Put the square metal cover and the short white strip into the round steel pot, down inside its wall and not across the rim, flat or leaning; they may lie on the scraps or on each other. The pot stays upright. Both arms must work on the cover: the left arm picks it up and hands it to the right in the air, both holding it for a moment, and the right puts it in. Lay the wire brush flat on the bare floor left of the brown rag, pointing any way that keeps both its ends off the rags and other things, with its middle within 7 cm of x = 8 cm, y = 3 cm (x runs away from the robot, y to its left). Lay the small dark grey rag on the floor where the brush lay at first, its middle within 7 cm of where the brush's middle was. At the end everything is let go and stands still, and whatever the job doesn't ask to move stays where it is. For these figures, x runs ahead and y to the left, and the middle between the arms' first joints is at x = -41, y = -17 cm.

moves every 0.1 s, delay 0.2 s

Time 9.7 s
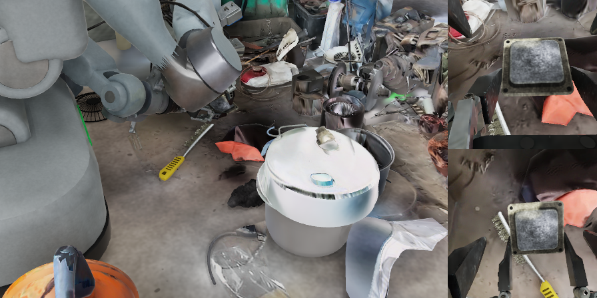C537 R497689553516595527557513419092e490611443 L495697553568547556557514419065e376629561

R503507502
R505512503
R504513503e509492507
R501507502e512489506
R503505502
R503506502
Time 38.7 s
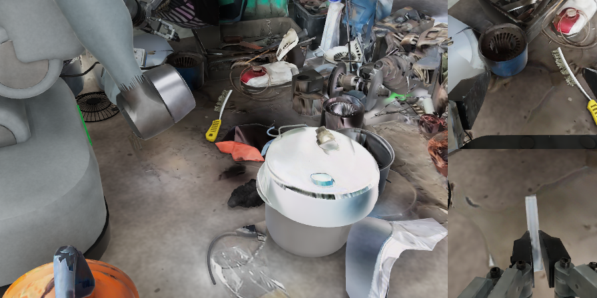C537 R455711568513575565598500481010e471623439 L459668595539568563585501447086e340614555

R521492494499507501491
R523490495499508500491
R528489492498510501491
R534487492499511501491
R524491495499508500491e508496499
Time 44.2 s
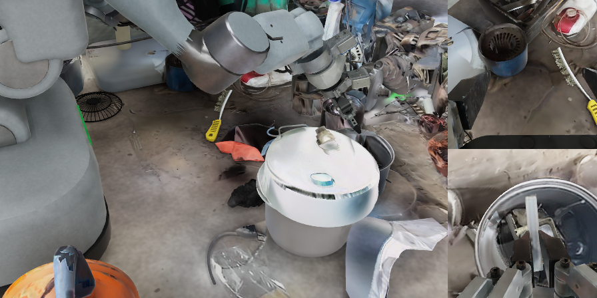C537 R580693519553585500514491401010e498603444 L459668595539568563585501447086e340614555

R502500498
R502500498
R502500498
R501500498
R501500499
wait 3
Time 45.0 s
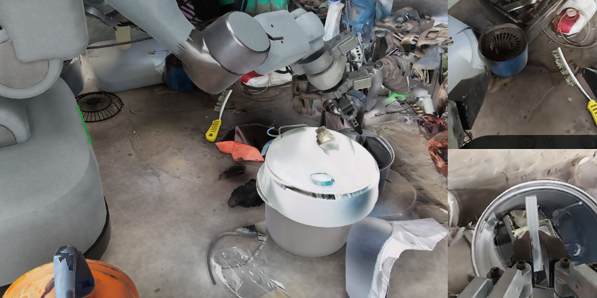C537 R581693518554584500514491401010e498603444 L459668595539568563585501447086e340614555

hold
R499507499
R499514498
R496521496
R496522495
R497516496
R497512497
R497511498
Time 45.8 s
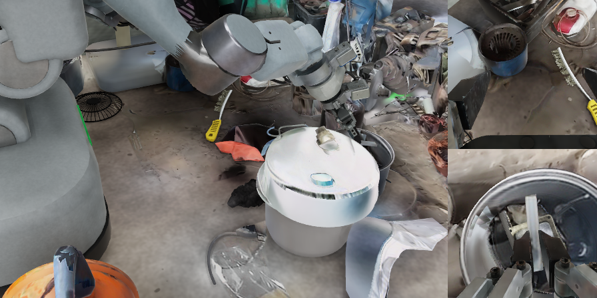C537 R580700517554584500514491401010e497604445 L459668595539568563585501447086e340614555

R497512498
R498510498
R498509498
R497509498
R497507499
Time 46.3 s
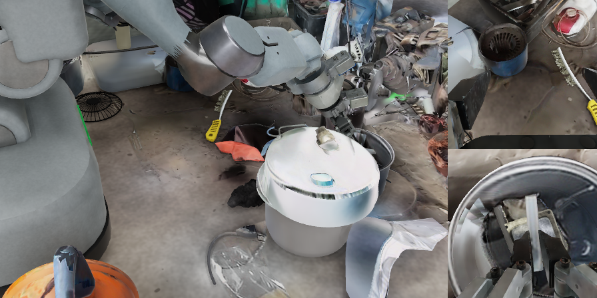C537 R580705516554584500514491401010e496605446 L459668595539568563585501447086e340614555

R498506500
R498506500
R498504500500500500519
R498503500500500500519
R498502501500500500515
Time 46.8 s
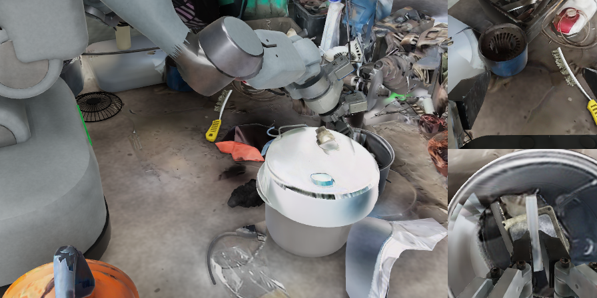C537 R580707515554584500514491401012e495605447 L459668595539568563585501447086e340614555

R498502500500500501505
R498501500
hold
hold
hold
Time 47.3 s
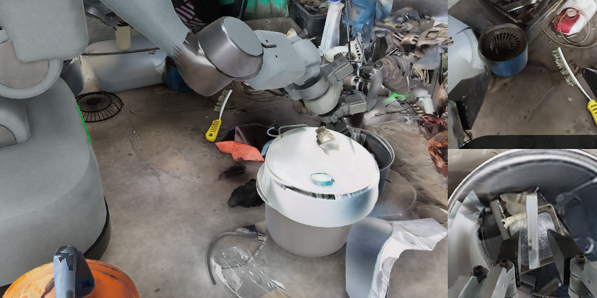C537 R579707515553585500514491401028e495605446 L459668595539568563585501447086e340614555

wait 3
R500491501
R500481502
R501471504
R501465506
R491470515
R481476523
R475481526
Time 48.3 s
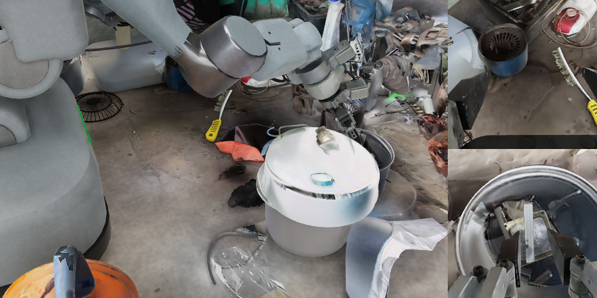C537 R578695517553585498513490401028e496604443 L459668595539568563585501447086e340614555

R484489518
R482495515501499499505
R474498514501499498505
R465498521502498498500
R476499515
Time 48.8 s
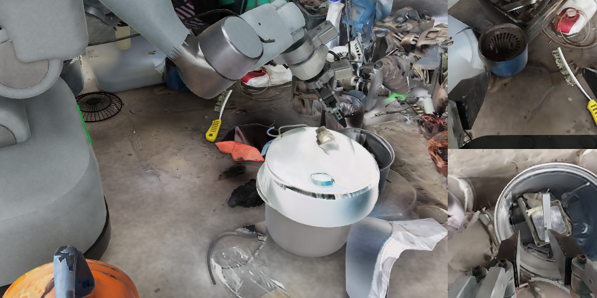C537 R567689525555584500513491401031e495606443 L459668595539568563585501447086e340614555

R476502508502496497513
R471505502502496494513
R460511502502495494509
R472507503502496497500
R474508499502496496515
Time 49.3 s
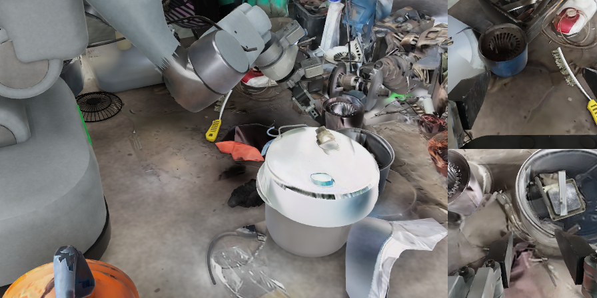C537 R553691529561579506518493402044e489610439 L459668595539568563585501447086e340614555

R472508497504495493515
R459516496503494494510e476513478
R472510497502496496500e481510486
R473511496503496498516
R474511491503496495515
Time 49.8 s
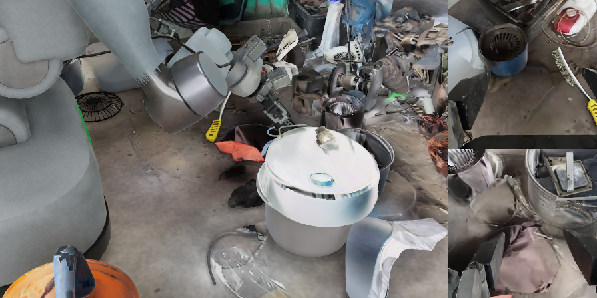C537 R539696528567573514525496403059e482615431 L459668595539568563585501447086e340614555

R465518487502495495510
R474513493502496497500
R478513489501497497515e484505487
R478513486502497495514e481505485
R470521480502497497510
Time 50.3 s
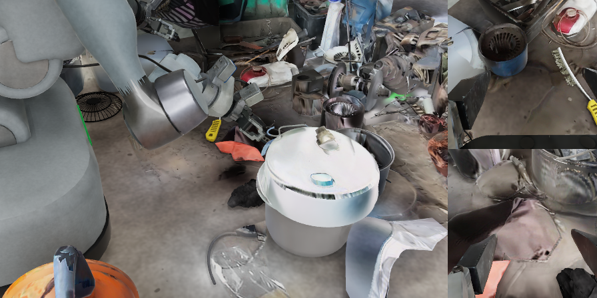C537 R527701522573564523531498405081e474617423 L459668595539568563585501447086e340614555

R480515486501498498500
R485515483500498498511
R485516478501498497511
R481522471500498498508
R486516481500498498500
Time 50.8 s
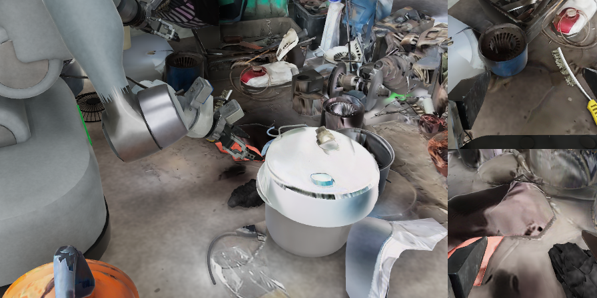C537 R517709513575560527534500406097e468618416 L459668595539568563585501447086e340614555

R497510483
R502508483
R504508481e494497488
R501507485e493498490
R502505488
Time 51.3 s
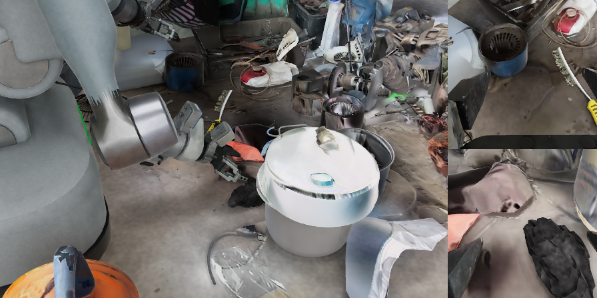C537 R516713505576559528535500406098e466617411 L459668595539568563585501447086e340614555

R503504490
R503503492
R502504491
R501503492
R501503492
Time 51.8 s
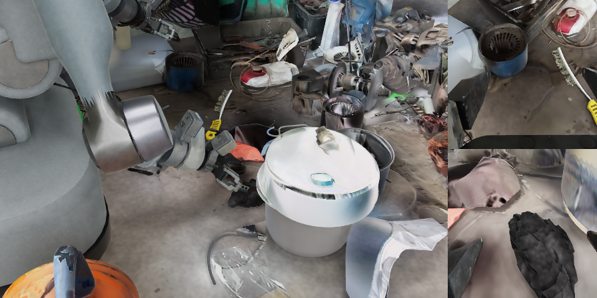C537 R517715500576559528535499406098e464616408 L459668595539568563585501447086e340614555

R501503494
R501502497
R501501498
hold
hold
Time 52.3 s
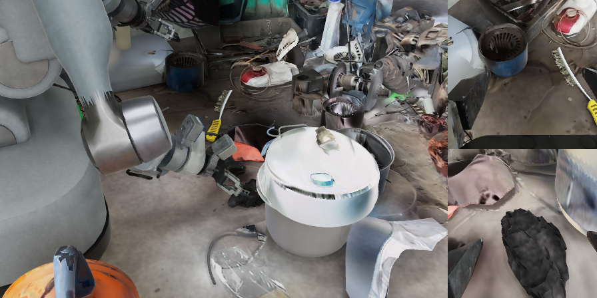C537 R517716499576559528535499406098e464616408 L459668595539568563585501447086e340614555

R501511499
R501521499
R499527498
R500527498
R500517497499500500495
R500506498500500500495
R499501500500499500495
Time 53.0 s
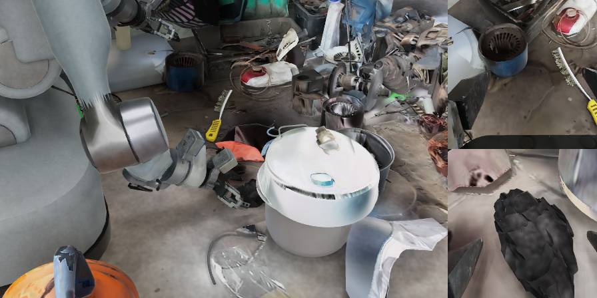C537 R517726498576559528535499406096e462619412 L459668595539568563585501447086e340614555

R499500500500499500495
R499500500500500500495
R499500501500500500495
R499500501500500500495
R499500501500500500495
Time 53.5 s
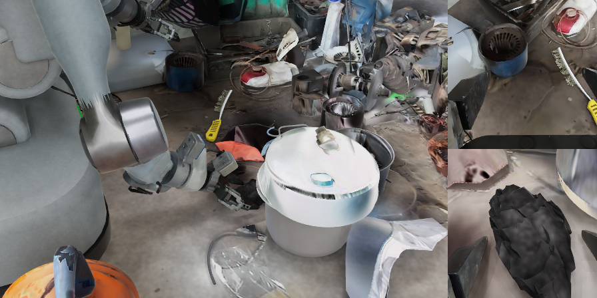C537 R517727498576559528535499406089e462619412 L459668595539568563585501447086e340614555

R499500501500500500495
R499500501500500500495
R500500500500500500495
R500500500500500500495
R500500500500500500495
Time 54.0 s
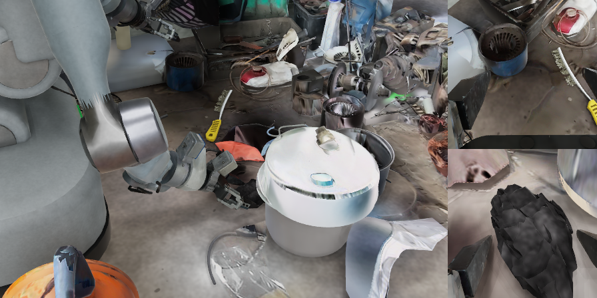C537 R517727498576559528535499406081e462619412 L459668595539568563585501447086e340614555

R500500500500500500495
R500500500500500500495
R500500500500500500495
R500500500500500500495
R500500500500500500495
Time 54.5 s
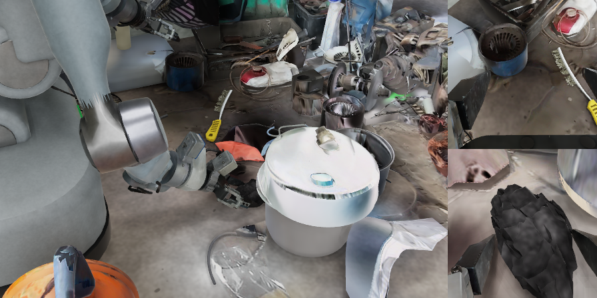C537 R517727498576559528535499406073e462619412 L459668595539568563585501447086e340614555

R500500500500500500495
R500500500500500500495
R500500500500500500495
R500500500500500500495
R500500500500500500495
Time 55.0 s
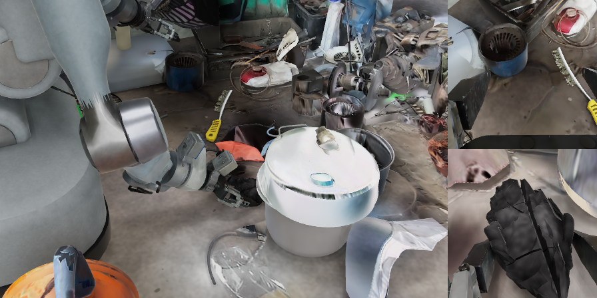C537 R517727498576559528535499406066e462619412 L459668595539568563585501447086e340614555

R500500500500500500495
R500500500500500500495
R500500500500500500495
R500500500500500500495
R500500500500500500495
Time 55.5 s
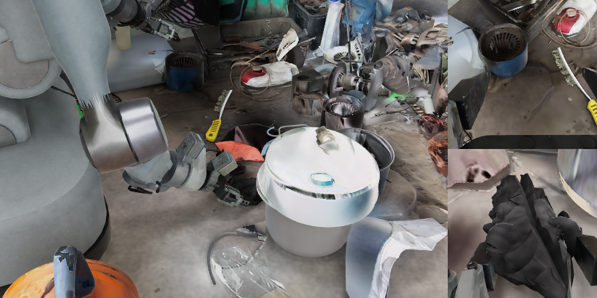C537 R517727498576559528535499406059e462619412 L459668595539568563585501447086e340614555

R500500500500500500495
R500500500500500500495
R500500500500500500495
R500500500500500500495
R500500500500500500495
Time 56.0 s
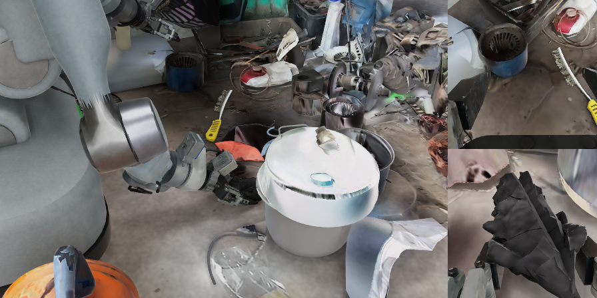C537 R517727498576559528535499406050e462619412 L459668595539568563585501447086e340614555

R500500500500500500495
R500500500500500500495
R500500500500500500495
R500500500500500500495
R500500500500500500495
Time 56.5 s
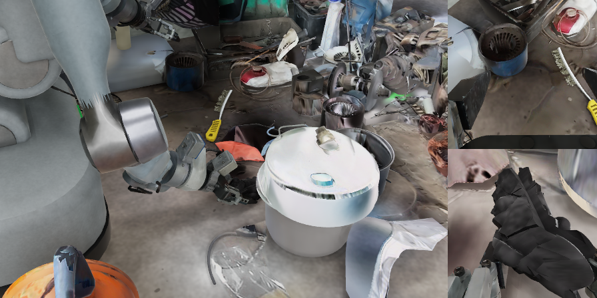C537 R517727498576559528535499406046e462619412 L459668595539568563585501447086e340614555

R500500500500500500495
R500500500500500500508
R499489500
R498479501
R498473503e498492484
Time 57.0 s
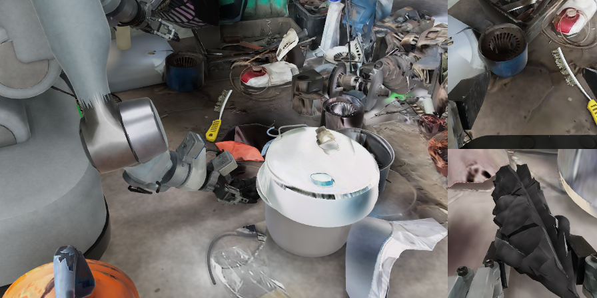C537 R517725498576559528535499406043e462618411 L459668595539568563585501447086e340614555

R498472505e497493485
R499482502
R500493502
hold
R502499499
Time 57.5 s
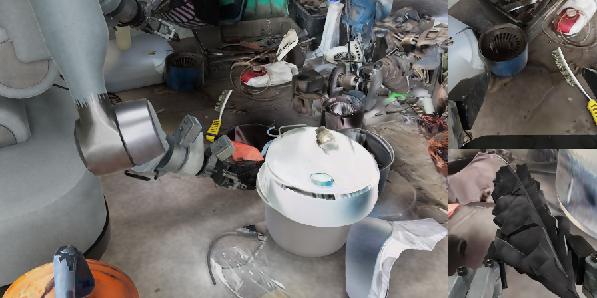C537 R516716499576559528535500407043e462616406 L459668595539568563585501447086e340614555

R502499499
R502499499
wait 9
R491500509500493500500
R482500518500487500500
R476501521500484500500
R475500523500483500500
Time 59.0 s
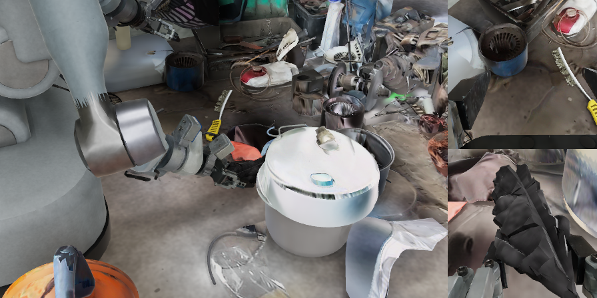C537 R513716502573559535544499410043e463615406 L459668595539568563585501447086e340614555

R475500523500483500500
R474500526500482500500
R483500516500488500500
R483500515500488500500e500498498
R477500521500484500500e502498498
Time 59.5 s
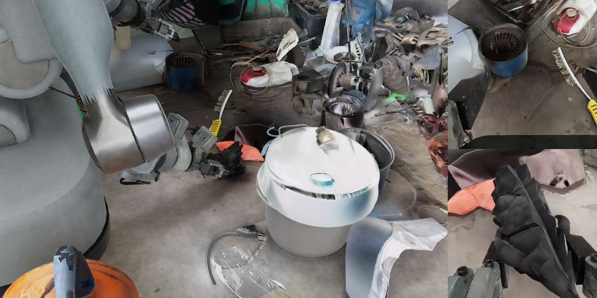C537 R501716513560559555568499426043e466613404 L459668595539568563585501447086e340614555

R484500514500490501500
R484500515500489500500
R477500522500484500500
R484501515499489500500
R485501515500488500500
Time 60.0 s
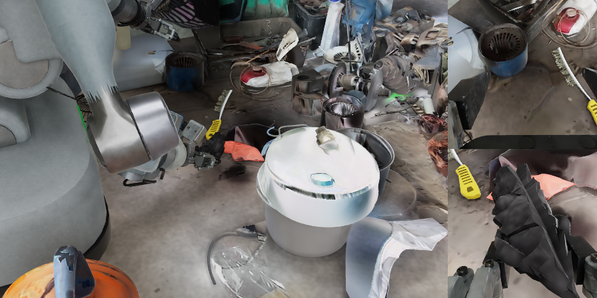C537 R490716523543559568584500446043e468612405 L459668595539568563585501447086e340614555

R476501523500483500500
R485501515500489500500
R484500516500489500500e503502505
R477502521500484500500e505502508
R486500516500489500500
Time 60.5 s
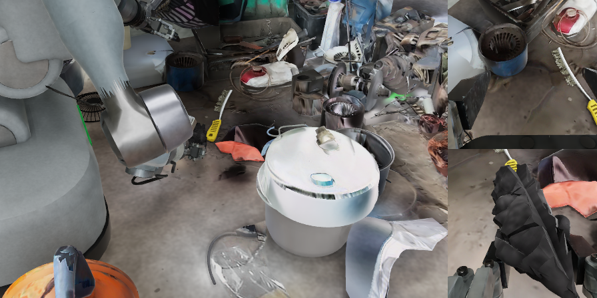C537 R481716531527559576594500467043e472612408 L459668595539568563585501447086e340614555

R494509516500493499500
R490519522500492500500
R491518520500493500500
R501518513499497499500
R503522511
